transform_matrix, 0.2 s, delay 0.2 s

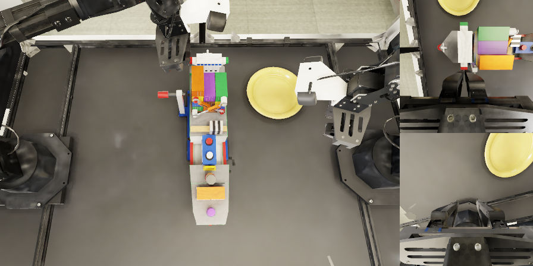R 65 -272 183, 0 0 -100, 95 -30 0, 41. L 210 40 218, 0 -26 -96, -100 1 0, 0. Camera -119 9 684, 32 0 -95, -1 -100 -1
right matrix: 0.297 0.955 -0.001 0.065 0.955 -0.297 -0.002 -0.272 -0.002 0.000 -1.000 0.183; gripper: 0.041
left matrix: -0.006 -1.000 0.001 0.210 -0.964 0.006 -0.264 0.040 0.264 -0.002 -0.964 0.218; gripper: 0.000

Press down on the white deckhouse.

right matrix: 0.299 0.954 -0.002 0.065 0.954 -0.299 -0.002 -0.273 -0.003 -0.001 -1.000 0.183; gripper: 0.040
left matrix: -0.004 -1.000 -0.002 0.209 -0.964 0.005 -0.265 0.032 0.265 0.001 -0.964 0.221
